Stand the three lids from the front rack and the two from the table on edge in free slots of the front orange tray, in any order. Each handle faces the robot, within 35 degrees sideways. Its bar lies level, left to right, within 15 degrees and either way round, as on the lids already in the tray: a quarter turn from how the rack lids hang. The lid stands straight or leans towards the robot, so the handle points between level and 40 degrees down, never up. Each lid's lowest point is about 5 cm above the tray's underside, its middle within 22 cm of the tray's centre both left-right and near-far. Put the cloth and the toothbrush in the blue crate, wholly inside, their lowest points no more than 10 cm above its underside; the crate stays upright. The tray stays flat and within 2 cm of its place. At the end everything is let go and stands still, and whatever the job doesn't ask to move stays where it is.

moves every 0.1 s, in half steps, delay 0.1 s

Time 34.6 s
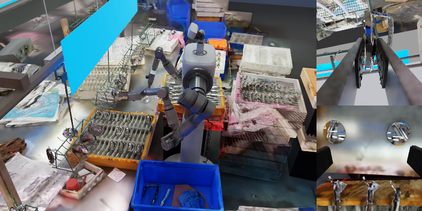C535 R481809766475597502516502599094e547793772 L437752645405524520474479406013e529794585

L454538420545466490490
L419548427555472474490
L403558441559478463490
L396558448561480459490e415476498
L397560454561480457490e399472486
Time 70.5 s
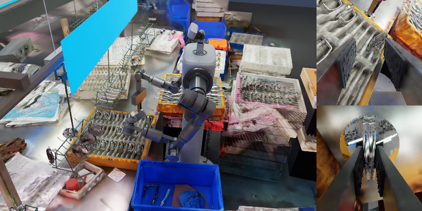C535 R461846734500600499549501587012e534790731 L463804652505557582585454527033e526796572

R517414461487498538490
R516426455486500540490e576526493
R515440435482504541490e593526485
R515452419480506541490
R514464397473508540490
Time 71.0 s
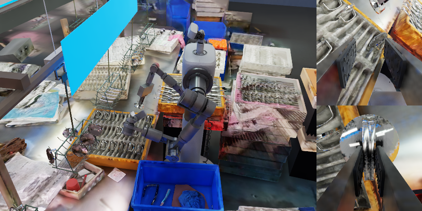C535 R463822721461591486544531584012e556796725 L463804652505557582585454527033e526796572

R513472381469510541490e652506458
R515482375469512539490e660498473
R515488377469512537490
R513490377469512537490
R513490377469512535490e624472490
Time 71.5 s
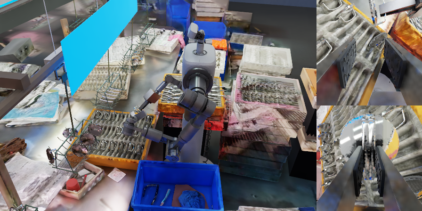C535 R465815694431567472535564568012e590796715 L463804652505557582585454527033e526796572

R511494395474510528490e586480506
R511496418481508525490
R506496457490506514490
R504500487
hold
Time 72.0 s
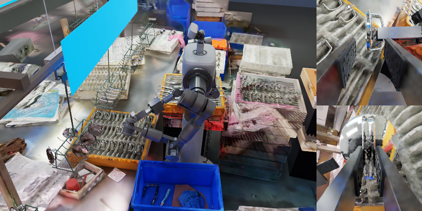C535 R468813669416542467522583551012e611790713 L463804652505557582585454527033e526796572

hold
hold
L500514528500500502500
L500528559499498506500
L504532560
L505532550
